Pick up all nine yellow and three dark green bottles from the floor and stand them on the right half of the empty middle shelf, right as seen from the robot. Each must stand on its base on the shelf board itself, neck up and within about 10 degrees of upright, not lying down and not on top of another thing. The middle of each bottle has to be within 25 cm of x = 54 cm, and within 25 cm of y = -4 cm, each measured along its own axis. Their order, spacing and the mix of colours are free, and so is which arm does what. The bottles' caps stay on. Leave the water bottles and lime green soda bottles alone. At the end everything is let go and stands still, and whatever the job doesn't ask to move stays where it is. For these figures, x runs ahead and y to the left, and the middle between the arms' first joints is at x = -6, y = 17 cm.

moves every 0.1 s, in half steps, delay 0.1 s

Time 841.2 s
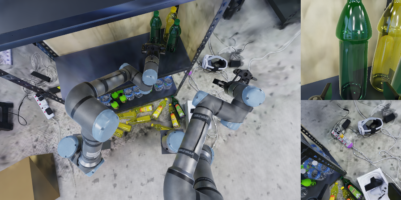C575 R607712327507587549591514462087 L511712398510534594599497490080

L527578296458474485500
L530594300456472482500
L533606307454470482500
L534620315452470482507
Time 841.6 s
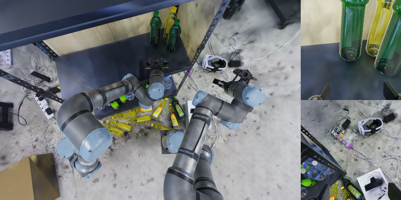C575 R607712327507587549591514462087 L515722374504549587599490502080

L532632323450468481507
L530646337451468479507
L530658347449468479507
L528670361449468479500
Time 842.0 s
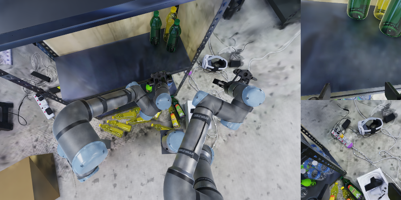C575 R607712327507587549591514462087 L519738353498566575597484517085

L526682371449468479500
L525692380449466479500
L523698388451466479500
L522700396451464479500
